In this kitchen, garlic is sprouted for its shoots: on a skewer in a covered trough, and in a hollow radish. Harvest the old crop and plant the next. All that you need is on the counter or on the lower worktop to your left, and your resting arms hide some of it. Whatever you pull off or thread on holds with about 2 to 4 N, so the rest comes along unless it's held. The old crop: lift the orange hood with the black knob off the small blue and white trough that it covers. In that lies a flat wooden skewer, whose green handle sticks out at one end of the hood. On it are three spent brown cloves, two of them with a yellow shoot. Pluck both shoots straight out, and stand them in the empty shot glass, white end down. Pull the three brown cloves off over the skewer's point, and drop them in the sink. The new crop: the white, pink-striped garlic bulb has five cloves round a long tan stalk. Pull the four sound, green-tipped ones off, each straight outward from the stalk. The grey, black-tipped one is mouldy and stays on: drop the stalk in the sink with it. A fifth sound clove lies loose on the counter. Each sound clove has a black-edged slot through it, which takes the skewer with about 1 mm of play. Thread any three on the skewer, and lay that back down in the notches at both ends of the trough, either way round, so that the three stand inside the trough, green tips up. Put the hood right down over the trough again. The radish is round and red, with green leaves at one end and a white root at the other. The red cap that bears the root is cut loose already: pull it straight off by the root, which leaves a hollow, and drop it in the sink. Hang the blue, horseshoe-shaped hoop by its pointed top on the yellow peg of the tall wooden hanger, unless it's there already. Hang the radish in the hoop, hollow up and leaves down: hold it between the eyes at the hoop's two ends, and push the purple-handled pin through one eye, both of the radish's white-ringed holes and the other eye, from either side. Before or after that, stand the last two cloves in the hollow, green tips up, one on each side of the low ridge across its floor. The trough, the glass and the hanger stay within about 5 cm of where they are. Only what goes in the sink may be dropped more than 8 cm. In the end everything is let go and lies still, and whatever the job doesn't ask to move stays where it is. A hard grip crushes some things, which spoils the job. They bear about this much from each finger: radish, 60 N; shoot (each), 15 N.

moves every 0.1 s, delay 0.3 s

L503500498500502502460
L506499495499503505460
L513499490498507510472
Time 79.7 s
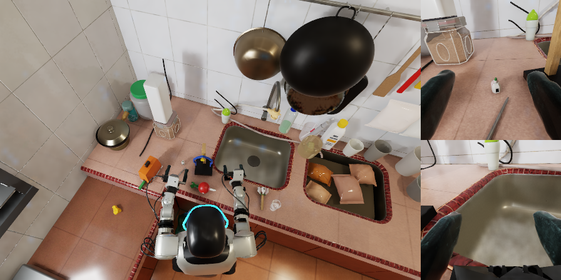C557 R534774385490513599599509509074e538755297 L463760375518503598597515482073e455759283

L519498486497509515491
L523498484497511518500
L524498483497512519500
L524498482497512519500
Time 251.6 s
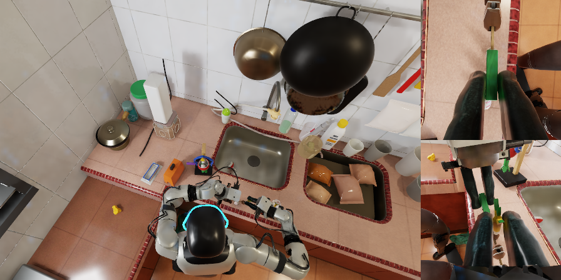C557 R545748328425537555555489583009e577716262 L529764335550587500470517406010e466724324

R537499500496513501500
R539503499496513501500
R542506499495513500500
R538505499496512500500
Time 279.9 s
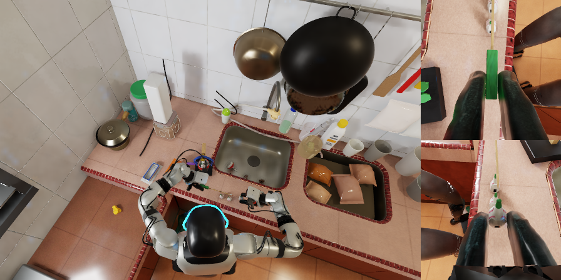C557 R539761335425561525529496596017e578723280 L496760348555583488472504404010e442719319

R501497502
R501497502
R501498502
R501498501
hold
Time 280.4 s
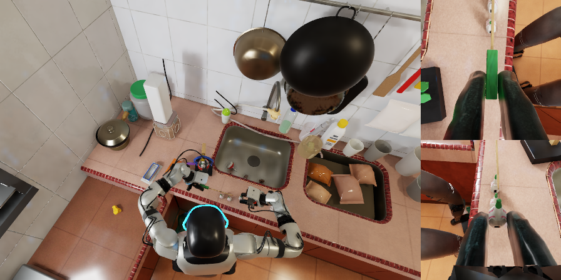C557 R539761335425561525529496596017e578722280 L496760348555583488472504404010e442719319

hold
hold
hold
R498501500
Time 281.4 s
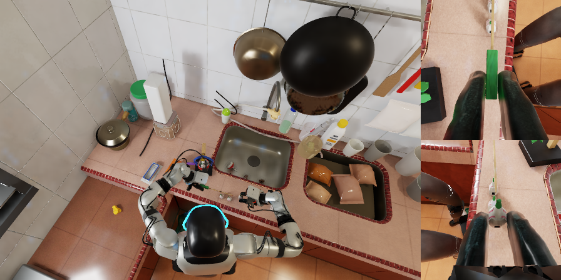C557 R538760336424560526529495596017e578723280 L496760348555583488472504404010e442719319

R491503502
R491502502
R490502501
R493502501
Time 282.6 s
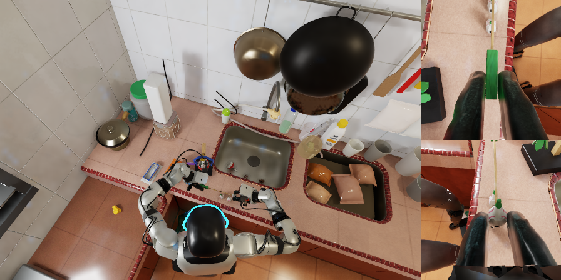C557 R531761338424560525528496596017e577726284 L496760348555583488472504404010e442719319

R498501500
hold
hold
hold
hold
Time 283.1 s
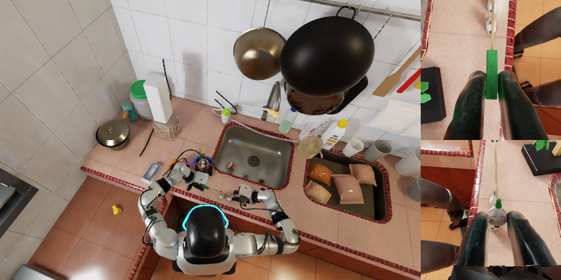C557 R531762338424560525528496596017e577726284 L496760348555583488472504404010e442719319

R497500501
R494500502
R489499503
R485499504
R481498505501500501490
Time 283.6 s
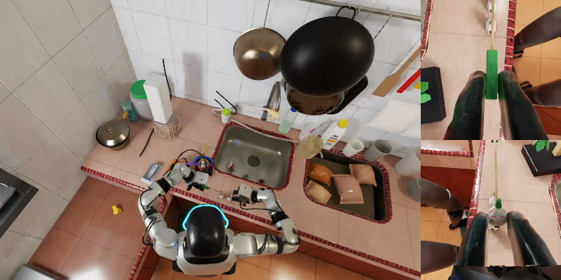C557 R530762338424560525528495596017e577726284 L496760348555583488472504404010e442719319

R479498506
R479499506
R480499505
R481499505
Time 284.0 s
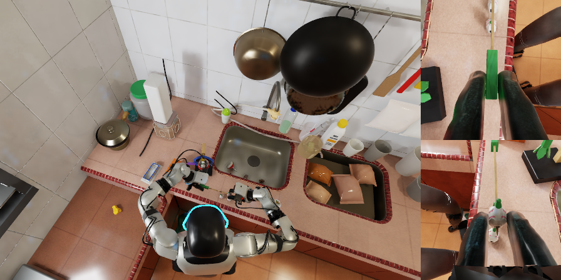C557 R526761340424560525528495596017e576727286 L496760348555583488472504404010e442719319

R482499504
R486499503
R489500503
R490499502
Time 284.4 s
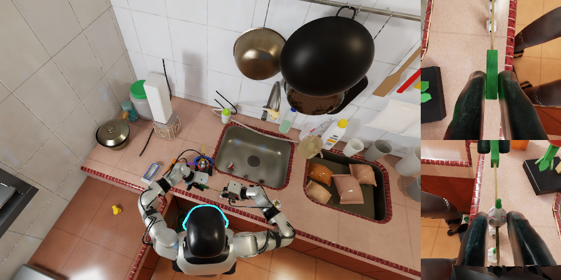C557 R518760342424559526528495596017e574730291 L496760348555583488472504404010e442719319

R490499502
R491499502
R493499502
R493499502
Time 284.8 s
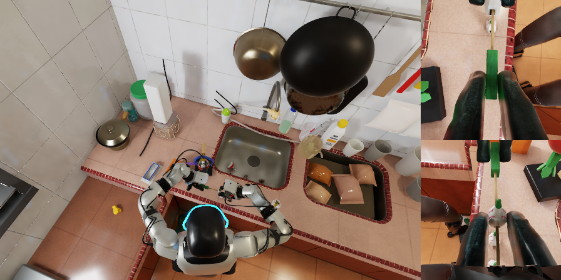C557 R514760343424559526528495596017e573731294 L496760348555583488472504404010e442719319

R492499502
R493499501
R496499500
hold
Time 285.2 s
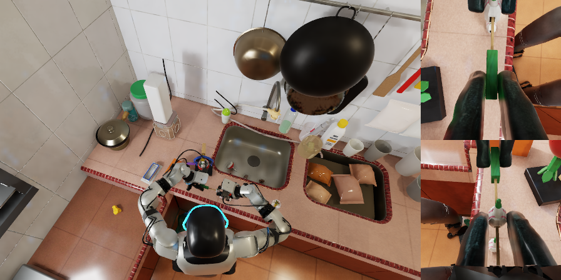C557 R512760344424560525528495596017e572732295 L496760348555583488472504404010e442719319

R498499500
R498499500
hold
hold
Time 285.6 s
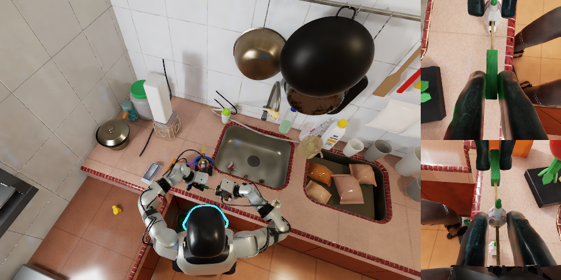C557 R511760344424560526528495596017e571732296 L496760348555583488472504404010e442719319

hold
hold
R500500500501500501514
R500500500501500501512
R500500500501500500509
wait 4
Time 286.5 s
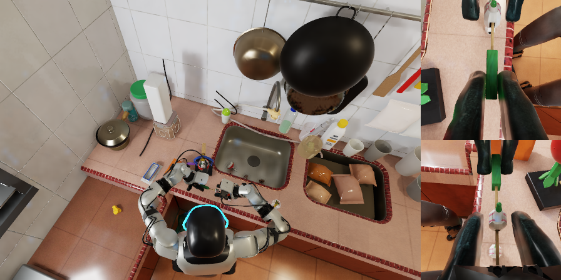C557 R510760344423558526528495596028e571732296 L496760348555582487471504404010e442719319

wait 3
R504497499
R506493498
R512486495499500502500
R516480493498500504500
R524481491496501507500
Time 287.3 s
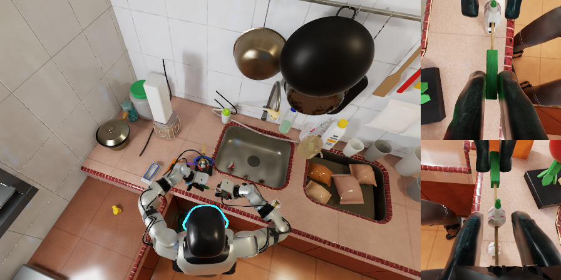C557 R511760344424559526528494596028e571732296 L496760348555583487472504404010e442719319

R528483491495502510500
R533494491496503510500
R534502491497503508500
R528505494499502506500
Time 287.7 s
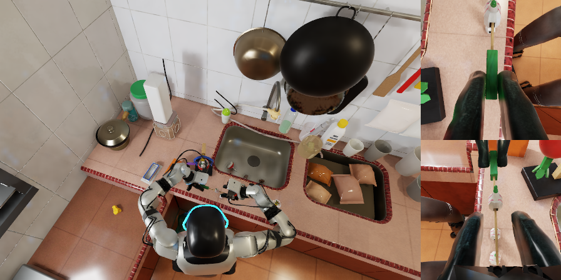C557 R517756342423559525529497596028e575728292 L496760348555583487472504404010e442719319

R525512495500502501500
R523519494500503498500
R520522494499503497500
R510520498500503495500
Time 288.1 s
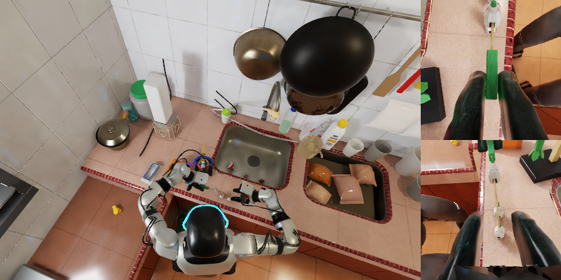C557 R530757338419553525533507594028e577726283 L496760348555583487472504404010e442719319

R501519500501503494500
R497520499500503494500
R496517498499503495500
R497514499499502496500
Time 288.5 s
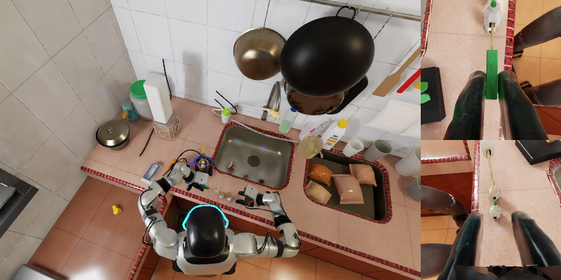C557 R536763337422556527537505593028e577727280 L496760348555583487472504404010e442719319

R498509498
R497507499499501498500
R495506500499501498500
R493507500499501497500
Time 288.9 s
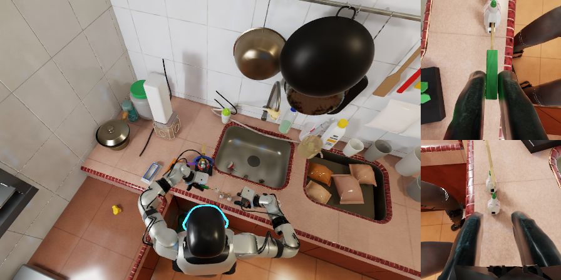C557 R535769337428562531540501592028e577729280 L496760348555583487472504404010e442719319

R495505500
R495505499
R495505500500501499500
R496503500
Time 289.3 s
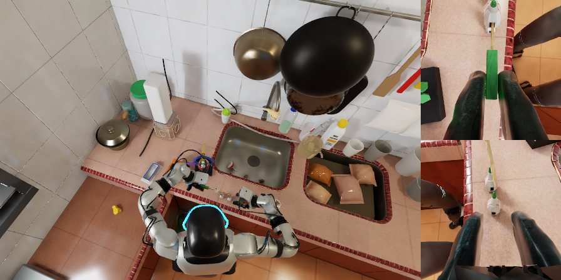C557 R534771337430564532541500591028e576729281 L496760348555583487472504404010e442719319

R498502499
R499501499
R499501499
R498501499
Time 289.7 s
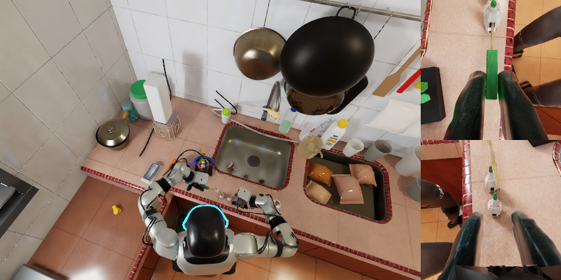C557 R532772337431565533542499591028e576730281 L496760348555583487472504404010e442719319

hold
hold
hold
hold
R497504501
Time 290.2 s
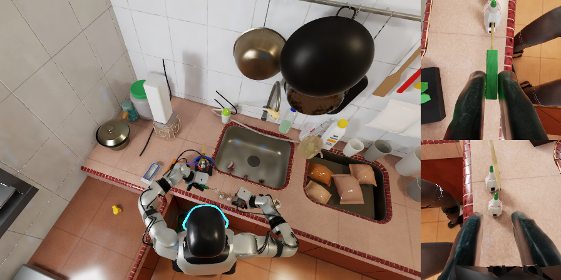C557 R532772337431565533542499591028e576730281 L496760348555583487472504404010e442719319

R494508503
R494511504
R496511503
R497510502
R497509502
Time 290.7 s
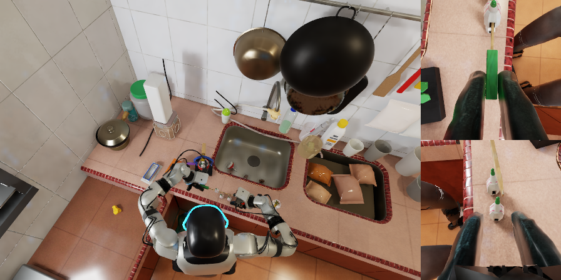C557 R530773338430564533542499591028e575731282 L496760348555583487472504404010e442719319

R497508502
R497508502
R498507501
R498506501
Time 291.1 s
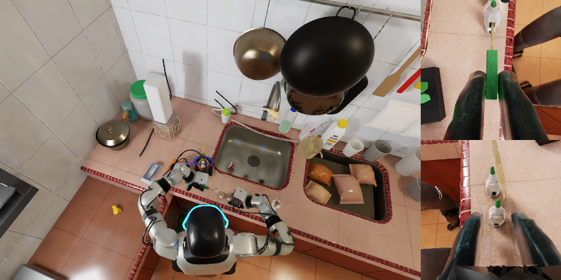C557 R528776339431564532542499591028e574734283 L496760348555583487472504404010e442719319

R499504501
R500502501
hold
hold
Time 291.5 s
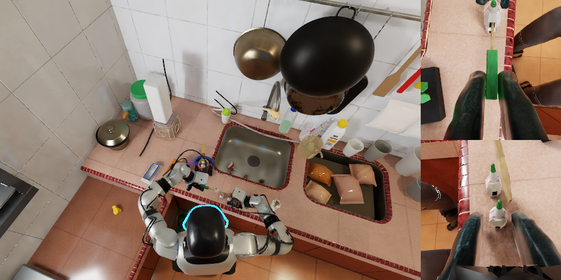C557 R527778339431565532542500591028e573735284 L496760348555583487472504404010e442719319

hold
R500501500499500500472
R500501500499500500472
R500500500500500500484
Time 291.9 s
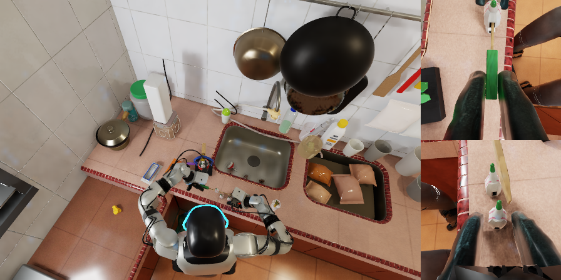C557 R527778339431565532542500591028e573736284 L496760348555583487472504404010e442719319

R500500499500500500484
R500500499500500500484
R500494499
R501488499
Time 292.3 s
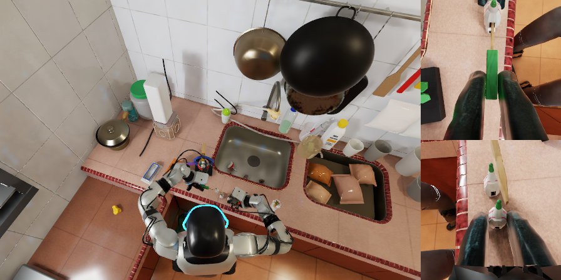C557 R527779340431565533542499591017e573736284 L496760348555583487472504404010e442719319

R514483500501499503490
R526483501502499505490
R523488502503499504490
R521478497505495505490
R523468490507491506490
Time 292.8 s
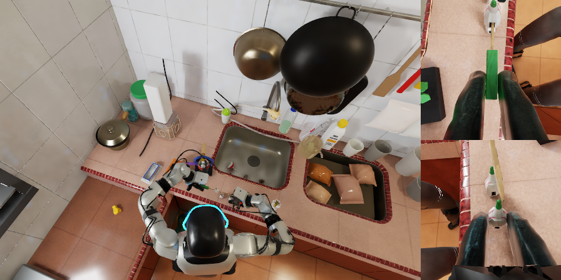C557 R530776339430565531541500591017e574733283 L496760348555583487472504404010e442719319

R518467492507490504490
R507472497507491502490
R501481499505494501490
R501487499503496500490
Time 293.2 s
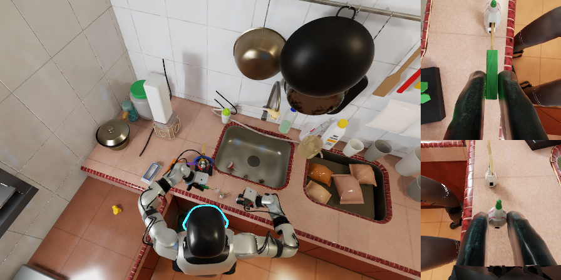C557 R538769336425560528535499594017e576729281 L496760348555583487472504404010e442719319

R500492500
R501495501
R501497501
R501497502
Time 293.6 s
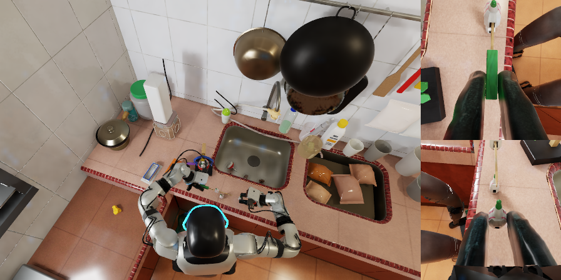C557 R539763335422558525528495596017e577727280 L496760348555583487472504404010e442719319

R501497502
R501497502
R501497501
R501498501
hold
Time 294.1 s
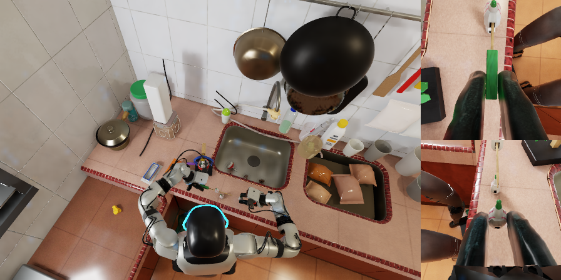C557 R539763335422558525527495596017e577726280 L496760348555583487472504404010e442719319

hold
hold
R498500500
R497500501
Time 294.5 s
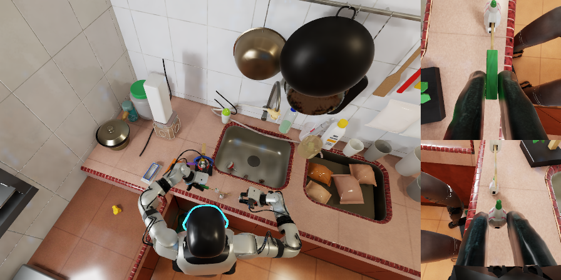C557 R539762336422557525527494596017e577726280 L496760348555583487472504404010e442719319

R493500502
R491501503499501499490
R489502502
R489502502
R490501502
R490501501
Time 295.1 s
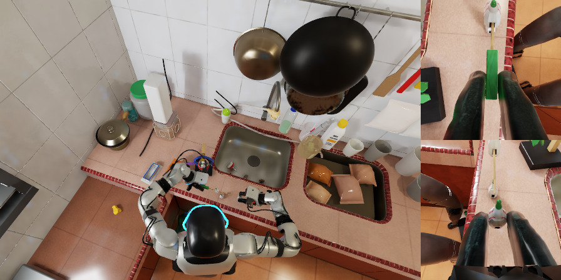C557 R537762336422558526528494596017e577726281 L496760348555583487472504404010e442719319

R490501501
R490501502
R491501502
R492502501
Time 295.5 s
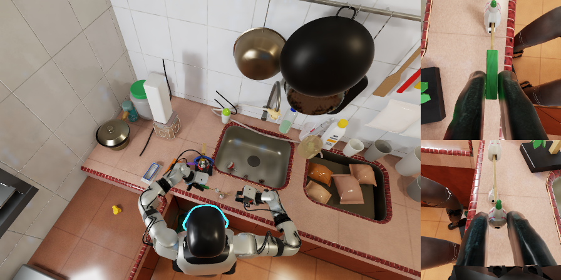C557 R534762337423558526528494596017e577726282 L496760348555583487472504404010e442719319

R493502501
R494501501
R496501500
R498502500
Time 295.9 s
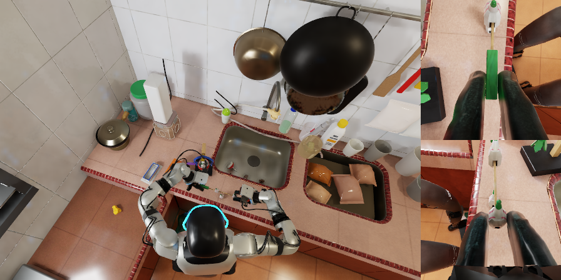C557 R531761338423558526528495596017e577727283 L496760348555583488472504404010e442719319

R498501500
R498502500
R499501500
hold
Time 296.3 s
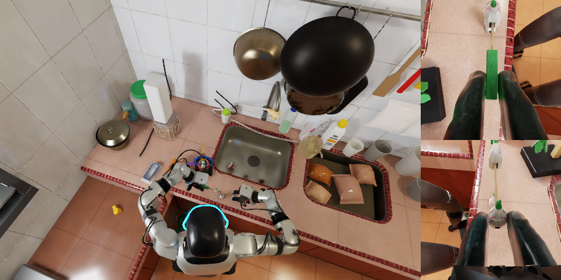C557 R531761338423558526528495596017e577727283 L496760348555583488472504404010e442719319

hold
hold
R496500501
R492500502
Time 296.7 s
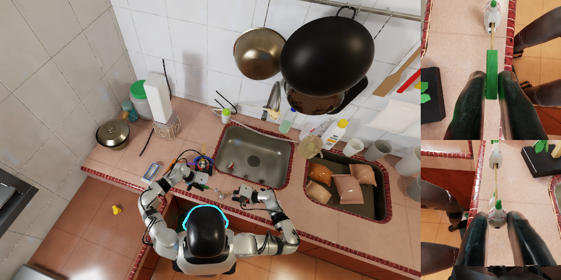C557 R530762338423558526528495596017e577727284 L496760348555583488472504404010e442719319

R486499504
R482498505
R479498505
R480499504
R486500503
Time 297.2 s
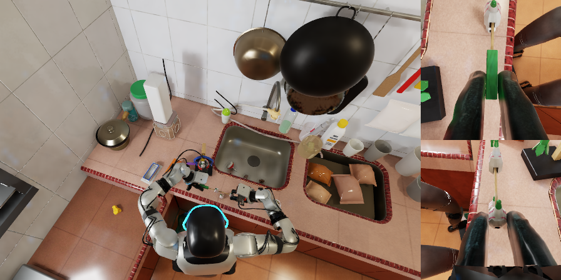C557 R527761339423559526528495596017e576728285 L495760348555583488472504404010e442719319

R489500502
R490499502
R489499503500500499490
R490499502
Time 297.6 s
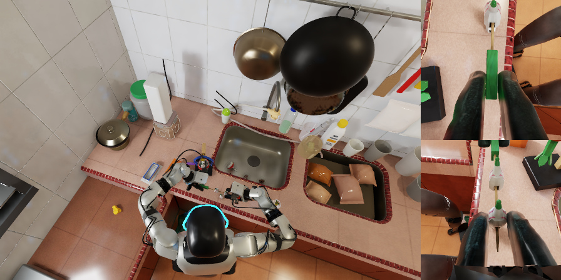C557 R521761341423559526528495596017e575729288 L495760348555583488472504404010e442719319

R491499502
R492499502
R492499502
R493499501
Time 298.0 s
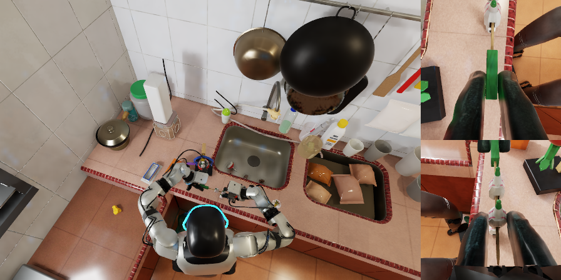C557 R518761342424560526528495596017e574730291 L495760348555583488472504404010e442719319

R495499501
R497499500
R498499500
R498499500
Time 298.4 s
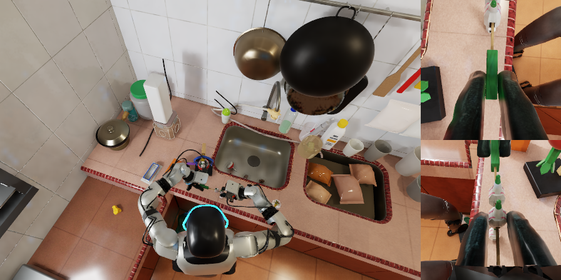C557 R516760342424560526528495596017e573731292 L495760348555583488472504404010e442719319

R498499500
R498499500
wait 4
R499500500501500500514
R499500500501500500512
R500500500500500500509
R502501500
R502501500
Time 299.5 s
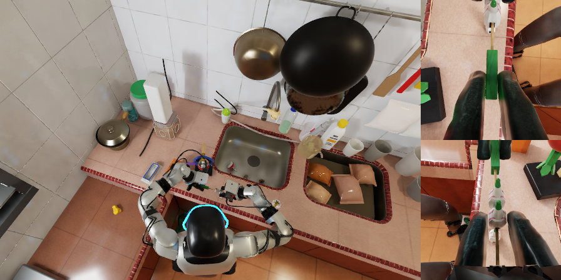C557 R515760342424559526528494596019e573731292 L496760348555583488472504404010e442719319

R502501500
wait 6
R504495498
R508491497
R515484496500501501500 L496501499500500502491
R519480495499501501500 L491502499499501503491
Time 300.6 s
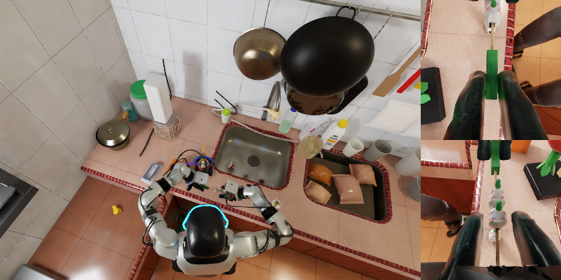C557 R515760342424559526528494596028e573731292 L496760348555583487472504404010e442719319

R521492499497502501500 L478503495498501506491
R521506503496503501500 L467504491497501507491
R517512504496503500500 L471503491498501507491
R507519502 L480506491498498503491
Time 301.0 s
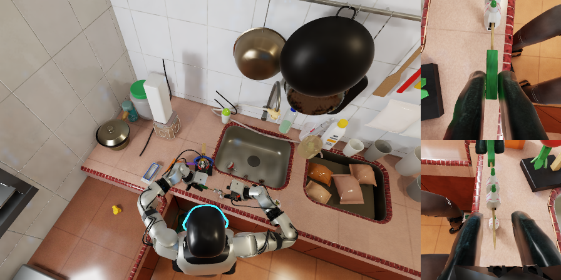C557 R522757341425561526530497595028e576727289 L493761348554583487472502404010e441719318

R498524500499498498500 L485507493498495500491
R495525500499497498500 L486507495498493498491
R496522500500498497500 L491503496499495497491
R497517500 L494502497500496497491
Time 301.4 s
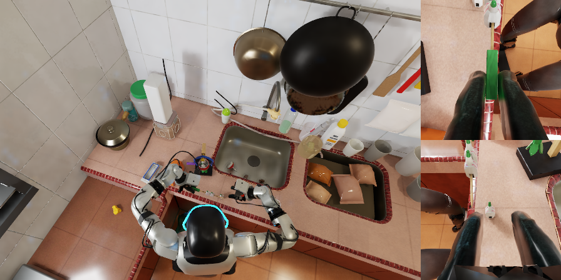C557 R527761342425562525532501595028e576727288 L483762345548586486475498403010e436717315

R496512500501498499500 L496502498500497498491
R495510500 L498502498500498498491
R494508499501498499500 L498502499499498498491
R494507500 L498503499499497498491
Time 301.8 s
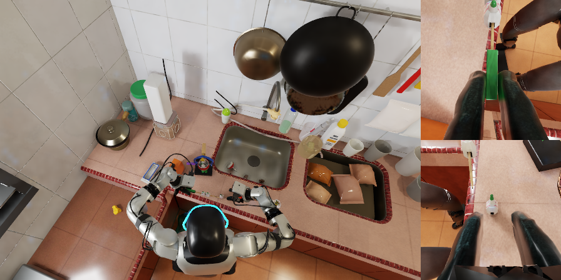C557 R525768341426563523531501595028e574731289 L479764344551586488482497402010e432718311

R494506500 L499502500500497498491
R494505500501498499500 L498502500500498498491
R495505500 L499502499500498498491
R496503500
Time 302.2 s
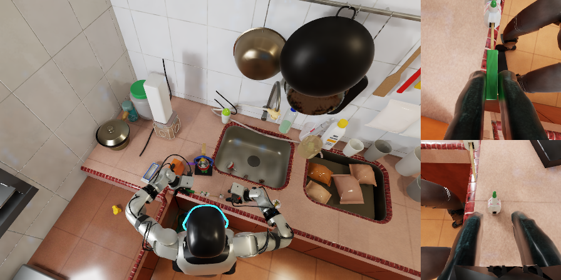C557 R524771341426564522529501596028e573732290 L478765344552585490485497401010e431718310

R498502501
R498500501 L501500499
R498500501 L501500498
R497499500
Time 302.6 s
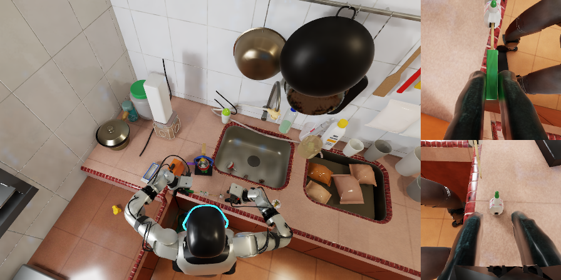C557 R523772341427565521529500596028e573733290 L477765344553584491487498401010e430719309

R497499500
R498499500
hold
hold
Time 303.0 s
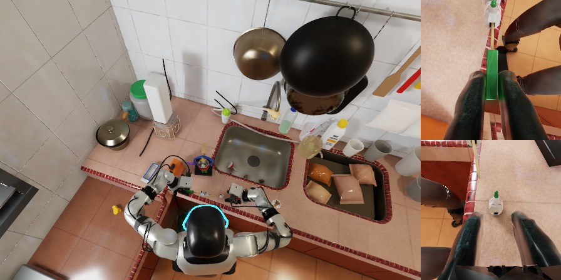C557 R523772341427565522528500596028e573733290 L477765343554584491487498401010e430719309

hold
R496504501
R494508502
R493510503
R495511503
R495510502
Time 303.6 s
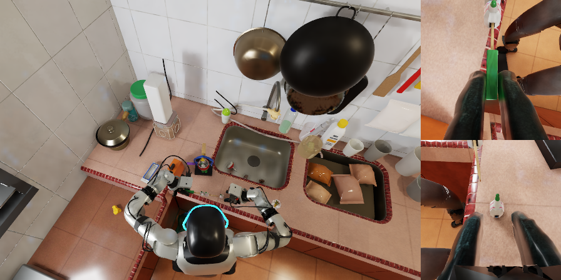C557 R522772341427564521528500596028e572734290 L477765343554584491487498401010e430719309

R496509502
R497508502
R497507502
R497506501
